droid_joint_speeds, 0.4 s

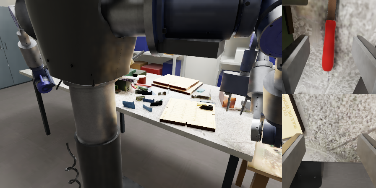R joints 124 -72 -80 -103 19 140 12, 421 -378 129, -1 3 -100, -1 -100 -3, 48. L joints 78 63 -83 -115 -29 114 46, 397 515 69, 12 1 -99, -98 -18 -12, 40. Camera -393 -412 503, 76 51 -39, 56 -83 1

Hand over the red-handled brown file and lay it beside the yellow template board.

[0.02, 0.04, -0.07, 0.01, 0.10, -0.01, 0.11, 0.49, 0.02, 0.03, -0.01, 0.01, 0.05, -0.02, 0.11, 0.57]
